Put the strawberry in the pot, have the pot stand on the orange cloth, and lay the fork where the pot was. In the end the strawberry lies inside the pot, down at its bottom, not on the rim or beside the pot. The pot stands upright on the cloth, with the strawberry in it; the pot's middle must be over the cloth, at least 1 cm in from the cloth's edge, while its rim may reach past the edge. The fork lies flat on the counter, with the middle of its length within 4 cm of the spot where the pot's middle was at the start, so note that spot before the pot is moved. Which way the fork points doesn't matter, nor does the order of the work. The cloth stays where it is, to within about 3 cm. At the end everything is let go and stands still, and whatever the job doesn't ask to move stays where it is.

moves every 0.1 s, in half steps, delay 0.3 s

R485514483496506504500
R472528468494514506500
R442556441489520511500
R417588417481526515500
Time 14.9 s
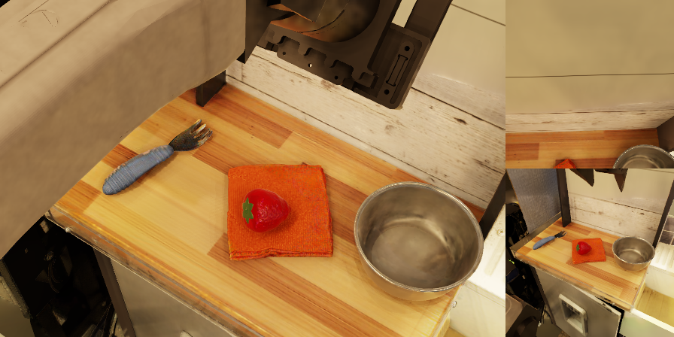C554 R517602344541571557583498444074

R404610404475526520500
R404614398471528522500
R418604405471526520500
R429594412471524516500
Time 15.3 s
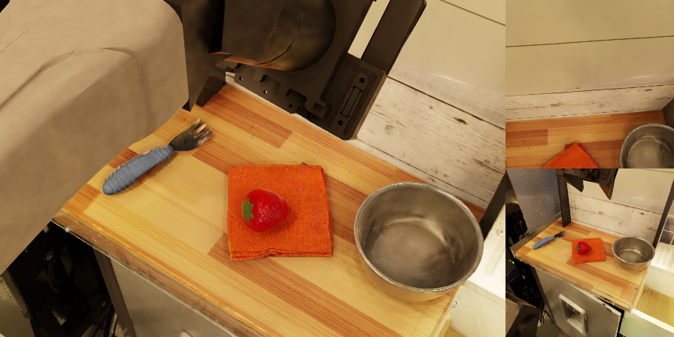C554 R508605338542571557580501440074

R448576429475518512500
R460564442476512507500
R481550453480510505500
R492542460482508503500
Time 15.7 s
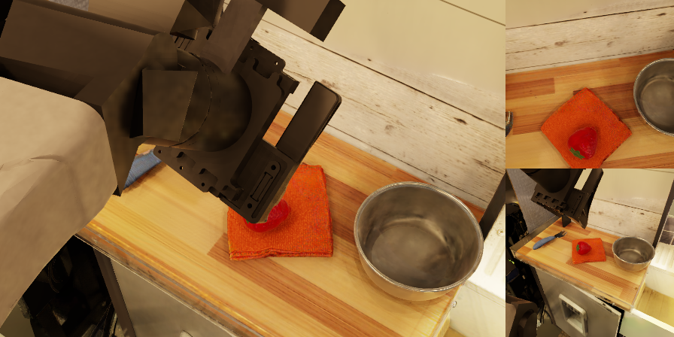C554 R494616329540577550576503435074

R498538464482506503500
R498536466482506503500
R498536466480504503500
R496538466480504503500
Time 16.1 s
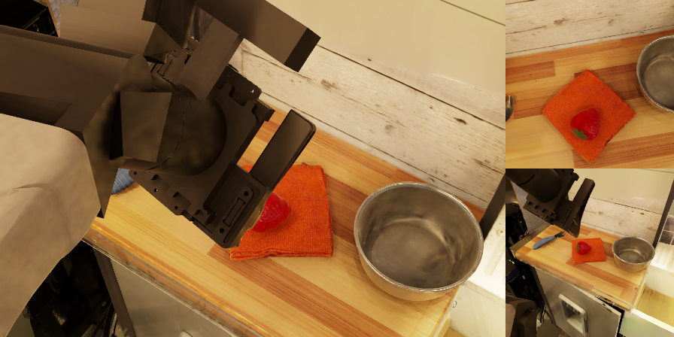C554 R491619326540578548574504433074

R498532470482504501500
R499522478488502501500
R501510490494502500500
R500504498
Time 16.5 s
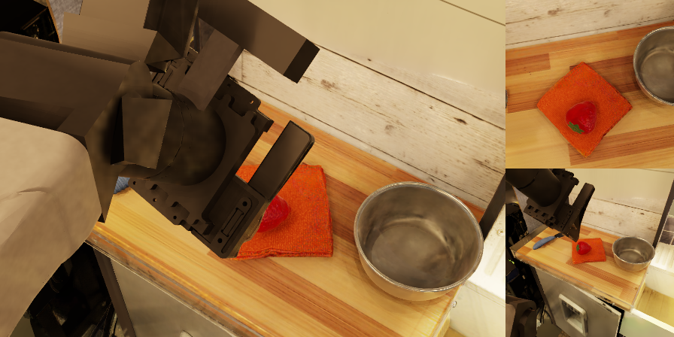C554 R490621324539580545573502432074

hold
hold
hold
R514512539506498498500
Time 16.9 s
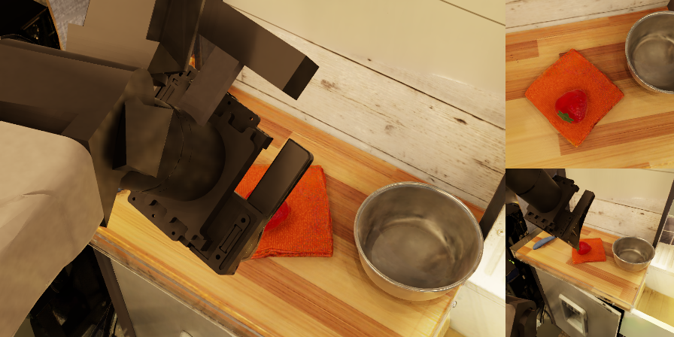C554 R490623322540582541573499431074

R529524574512496495500
R544544604514496495500
R555554621516496495500
R551552609518496495500
R542542596522494495500
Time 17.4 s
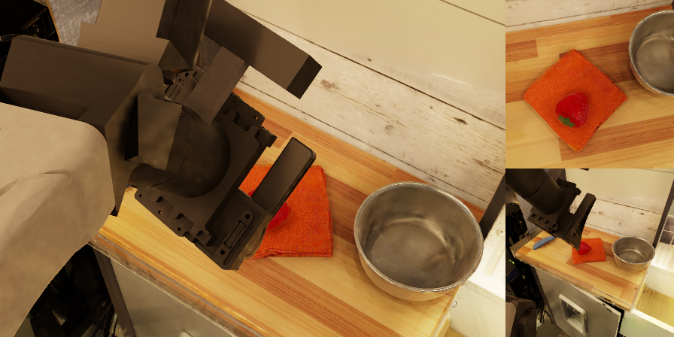C554 R491625324539583540573498431074

R528540572522492495500
R523542557518492497500
R517536543516494497500
R514528539514494497500
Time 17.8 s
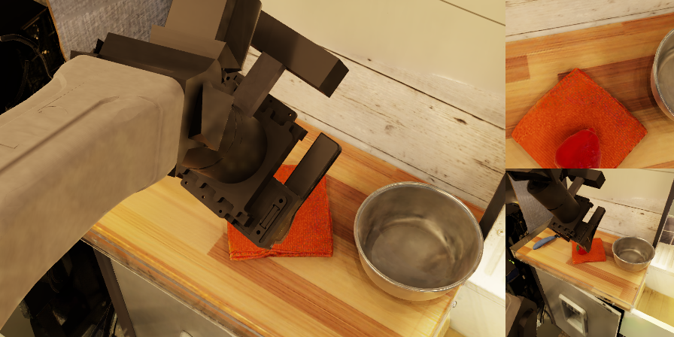C554 R498639335540584536571496430074

R510514535514494497500
R510508529510494499500
R508500526510494499500
R507496524510494499500
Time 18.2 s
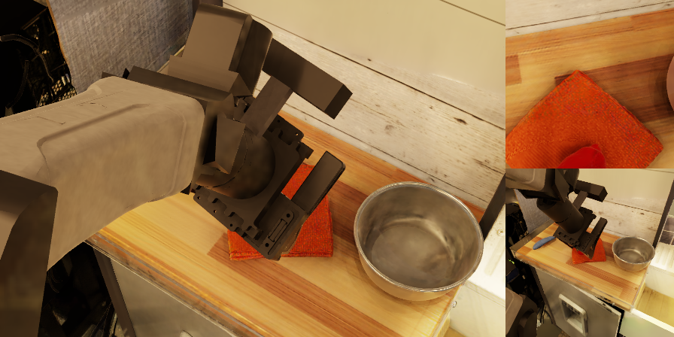C554 R499648337540584536571496430074

R505494524510494499500
R503494522510494499500
R503494522510494499500
R503494520508494500500
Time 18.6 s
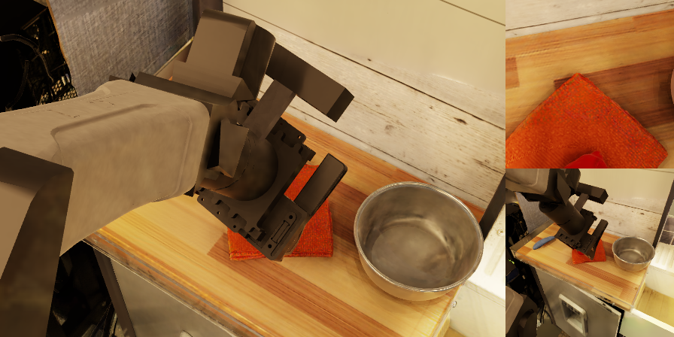C554 R500649338540584536571496430074

R503494518508494500500
R501496514506496500500
R500498508
hold
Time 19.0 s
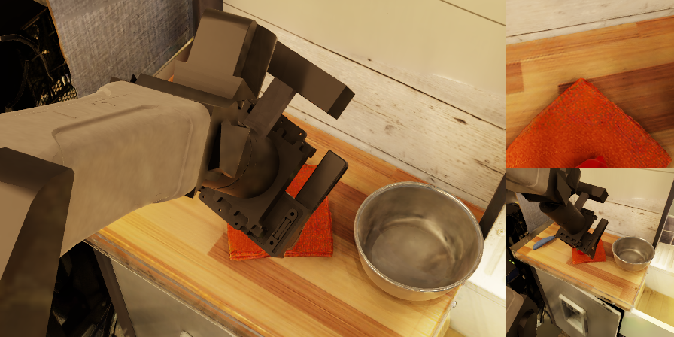C554 R500649339540583539572498430074

hold
hold
hold
hold
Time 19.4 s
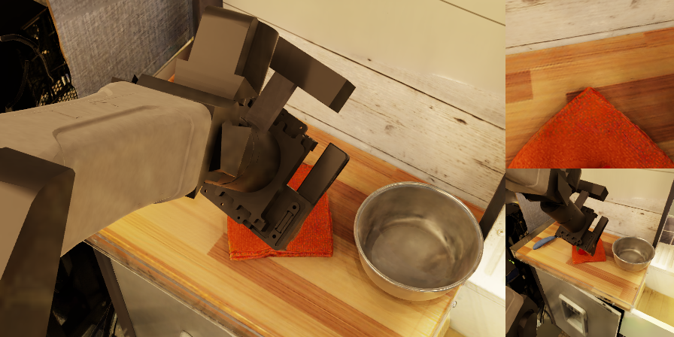C554 R500648341540582542573499432074

hold
R500500498498500500460
R500500498498500500460
R500500498498500500460
R500500498498500500460
R500500498498500500464
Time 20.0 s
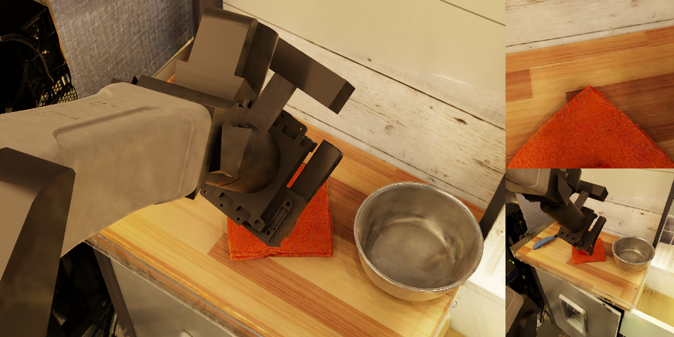C554 R500648341540582541573499432050

R500500498498500500465
R500500498498500500465
R497474484494500502490
R492448470492498502490
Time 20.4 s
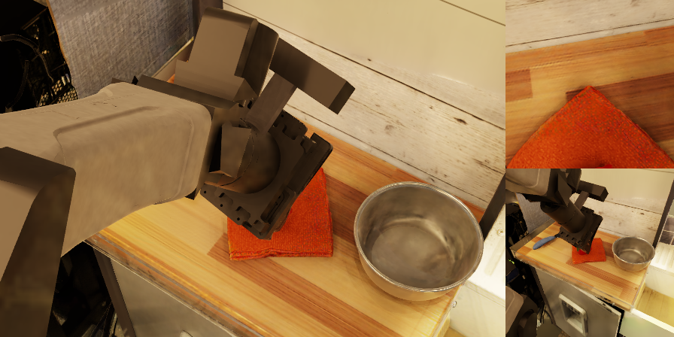C554 R500648341539582541573499432035

R540420470498506498490
R589394479511514489490
R617394487517522485490
R612406491515518485490
R578428495511512489490
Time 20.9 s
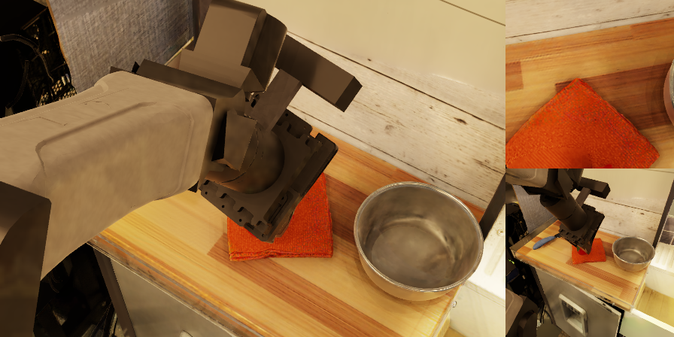C554 R503643337540584537571497430035

R558444497510510493490
R528466500506504498490
R510482503
R500488506
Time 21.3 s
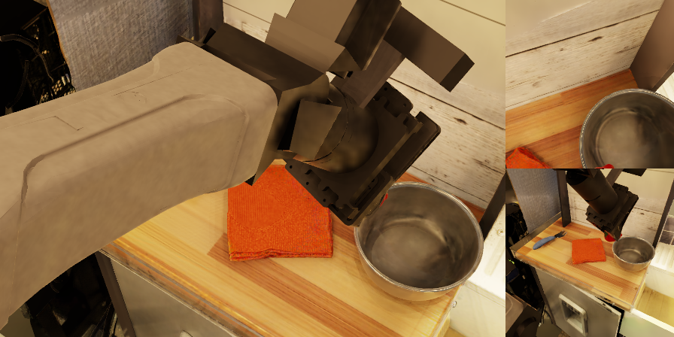C554 R520632335551578537561498421035

R498488506
R500486506
R500484506
R500484506
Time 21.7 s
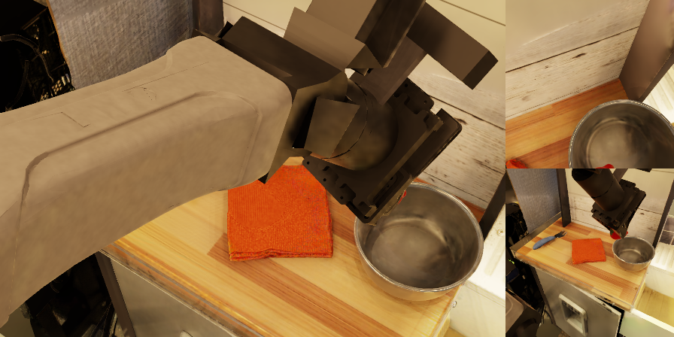C554 R524630334552577537559498419035

R500488506
R500494502
hold
hold
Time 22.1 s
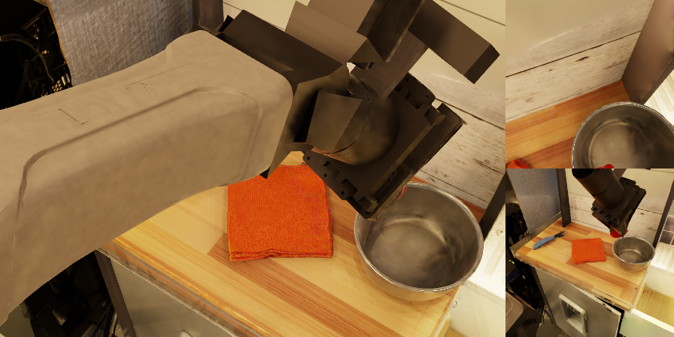C554 R524628335552577538560499420035

hold
R526506498504510496490
R552516497506520494490
R576534491506528494490
R590548491508534494490
R574556494508526492490
R552558499508518492490
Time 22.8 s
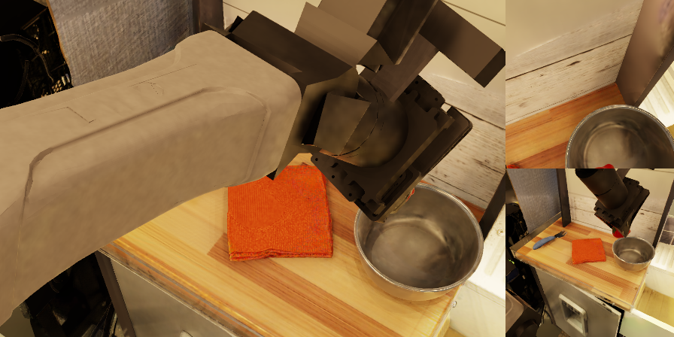C554 R527629334553577536557499418035

R528560500506510492490
R516562501502508496490
R512552497502508496490
R510544497502508496490
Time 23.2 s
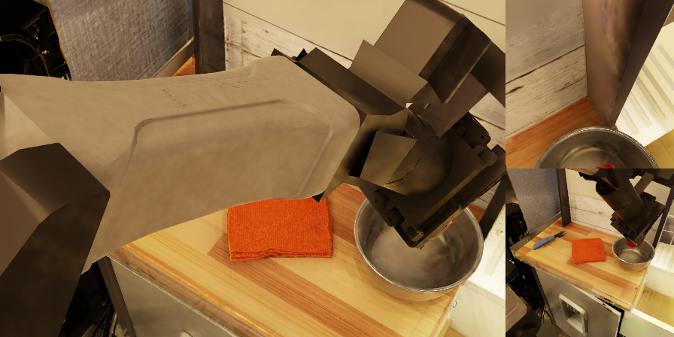C554 R536637332557576531548500412035

R508534494502508496490
R506532492500508498490
R506526492500508498490
R504524492500508498490
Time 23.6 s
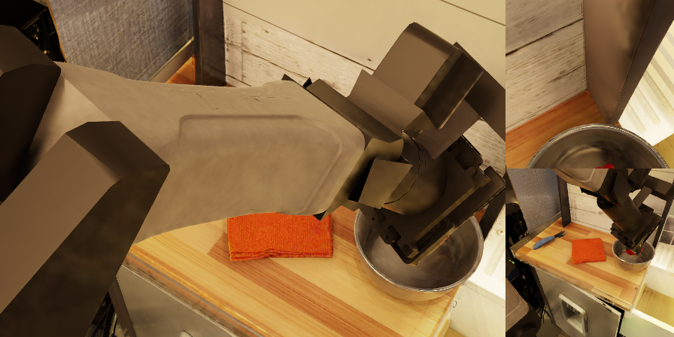C554 R536643332556577531548500412035

R504520492500508498490
R503520490500508498490
R504520492500508498490
R504520492500508498490
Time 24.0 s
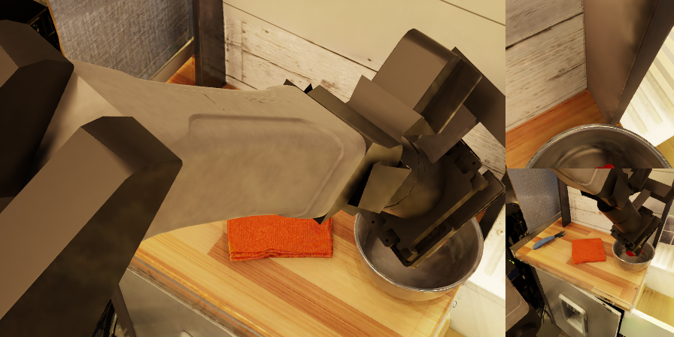C554 R536645332556577531548500412035

R504518492500506498490
R504508494
R506500498
R504496502
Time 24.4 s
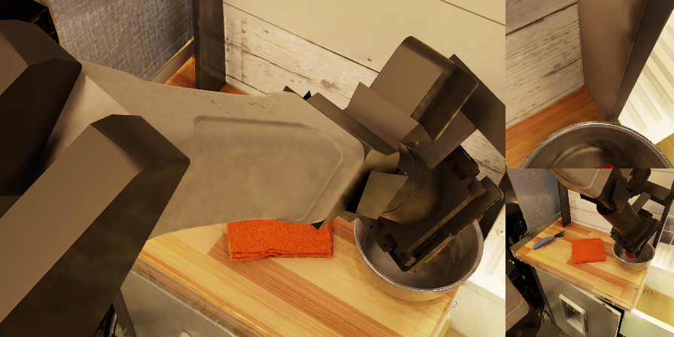C554 R536646332557577530547499412035

hold
hold
hold
hold
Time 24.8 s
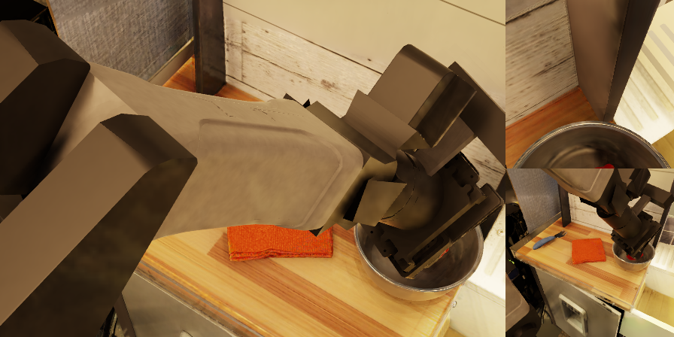C554 R537647331558576529545499411035

R498500500500500500514
R498500498500500500511
R498500500500500500511
hold
hold
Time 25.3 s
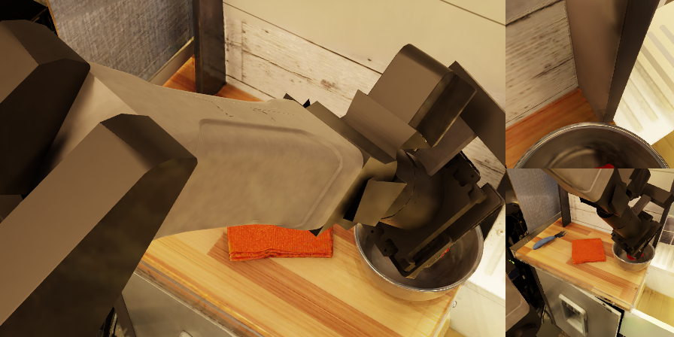C554 R537647331558576529545499411041

hold
hold
hold
R483474485494498502500
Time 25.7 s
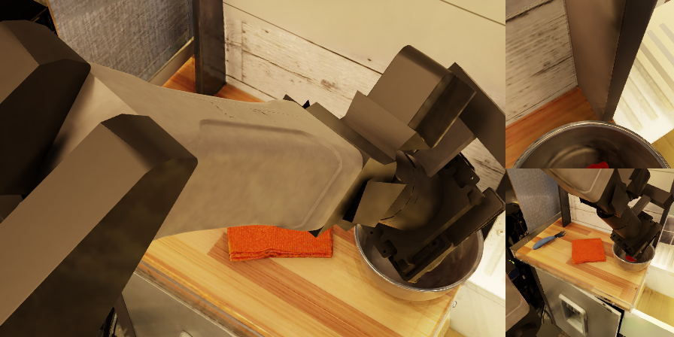C554 R536647331558576529545499411046

R466450470488498505500
R456424471480482497494
R455408481475464487494
R460418498469448480489
R462436500464442476500
R468458500469452482492
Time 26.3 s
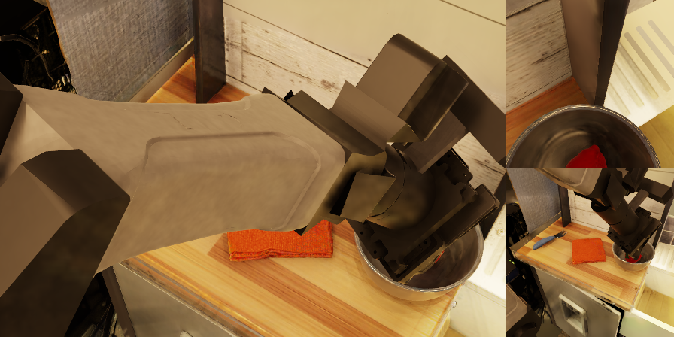C554 R533641328558577527547496412040

R474468502477462487500
R486476499486478493500
R492480496490486495500
R496480496494490496500
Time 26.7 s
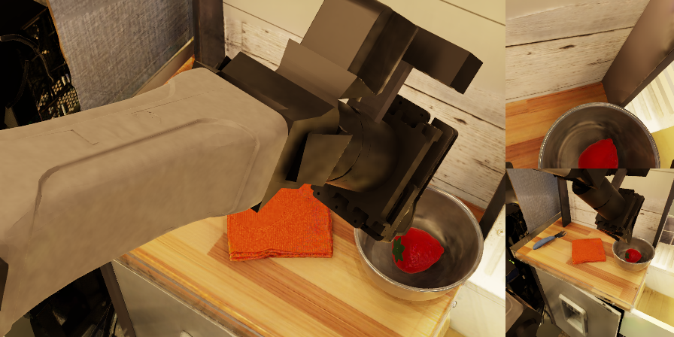C554 R527633330559574533565481427030

R496480498494492496500
R496482498496494498500
R496482498496494498500
R498482500
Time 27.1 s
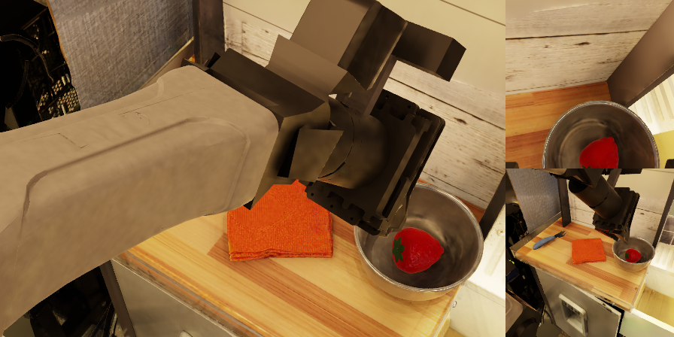C554 R527632330558574534569477431029

R500484504
R500490504
hold
hold
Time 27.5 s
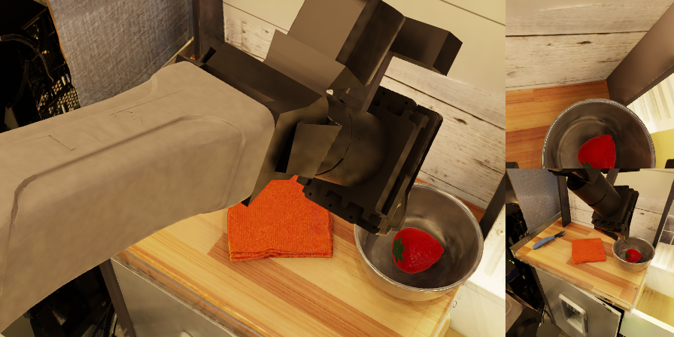C554 R526631329558574534570475433029

hold
hold
hold
R498500528504504500500
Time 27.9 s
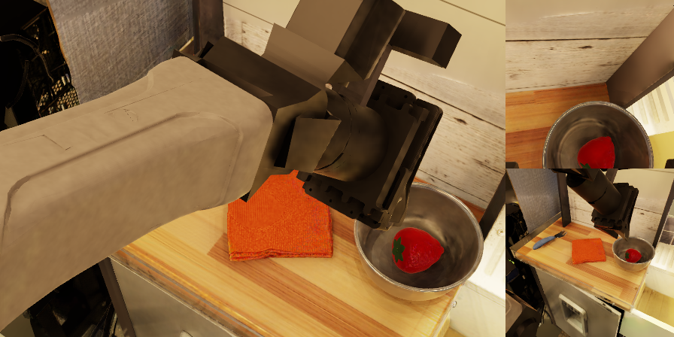C554 R526630329558574534571475434029

R495498552506506498500
R496510570506504498500
R502530570506504500500
R515552549506506500500
R522558535506504498500
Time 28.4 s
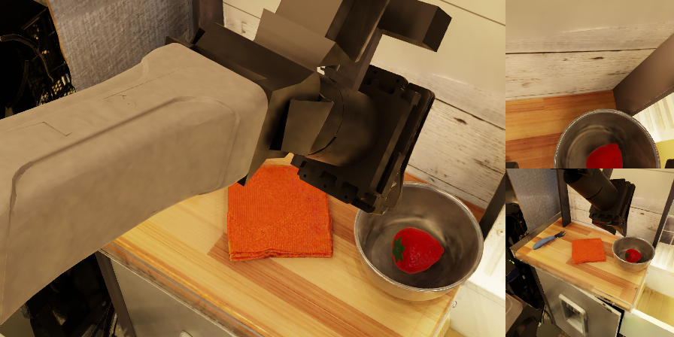C554 R525629332558573535571475435029

R525558523508504496500
R523566511506504498500
R516568501
R514560499500504502500
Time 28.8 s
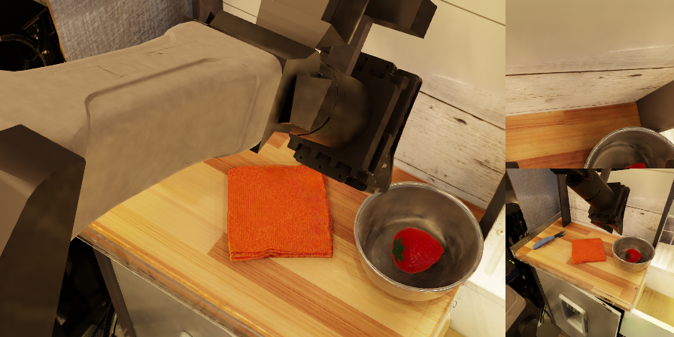C554 R525634341558573536572475436029

R512548495
R510542493500504502500
R506538492
R504536492
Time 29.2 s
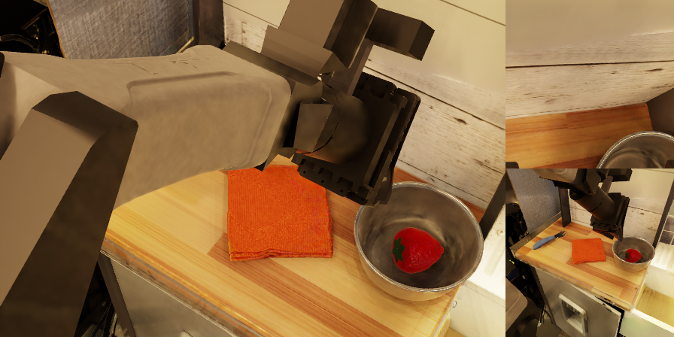C554 R526641342558573536572475435029

R504532492
R503532490
R503532490
R503532490
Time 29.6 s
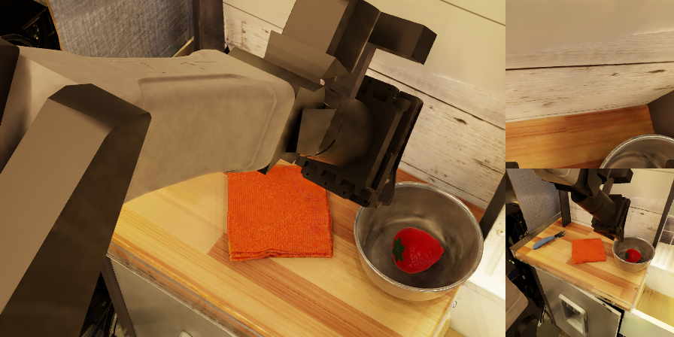C554 R527642342558573536572475435029

R501528490
R500516496
R500502504
R500496506
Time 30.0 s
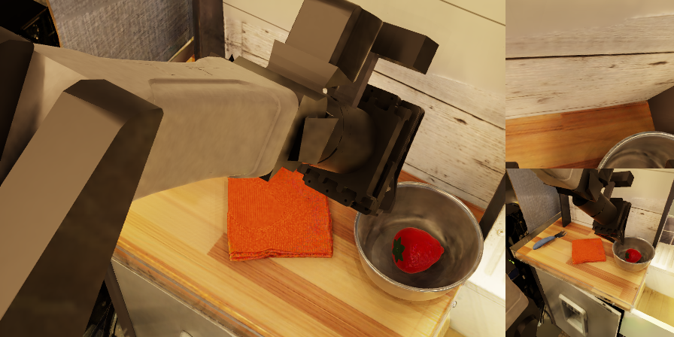C554 R527645341558574535571475434029

R498498504
hold
hold
hold
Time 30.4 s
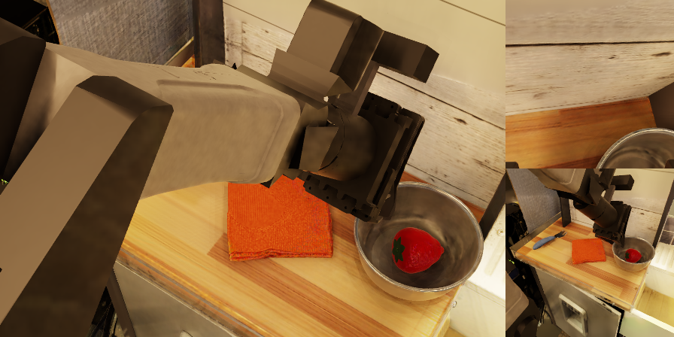C554 R528646341558573535571475434029

R498500500498500500471
R498500500498500500471
R498500500498500500483
hold
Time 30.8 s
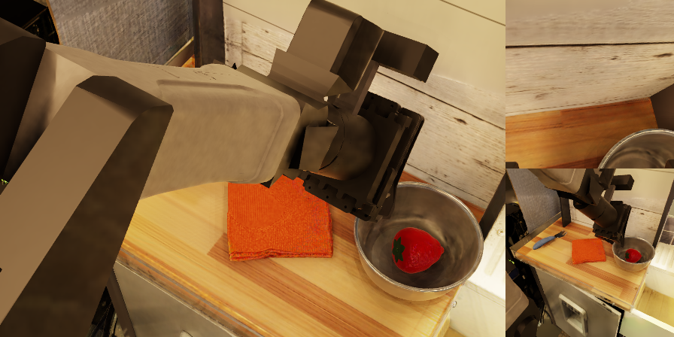C554 R527646341558573535571475434029

hold
hold
R488480473494504502497
R475460449490506505497
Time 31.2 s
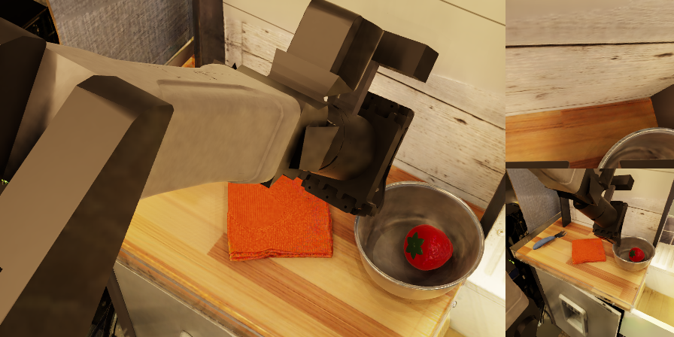C554 R527646341558574535571475434003

R443440459492504504497
R419424483500500498497
R392438533504490496497
R376456566506484496497
R384472575508486496497
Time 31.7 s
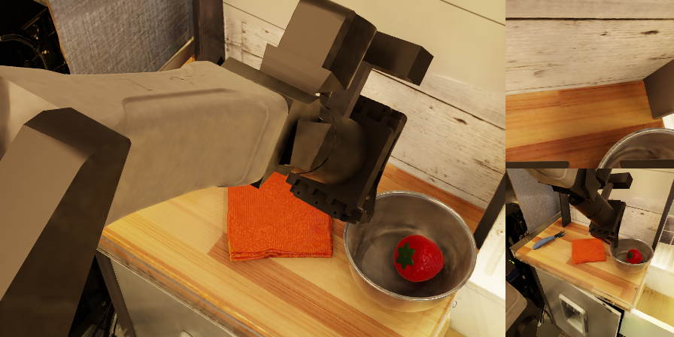C554 R522642337556576533572475435003

R400478574510488495497
R443504550508496496497
R472522532506500496497
R497528516504504494497
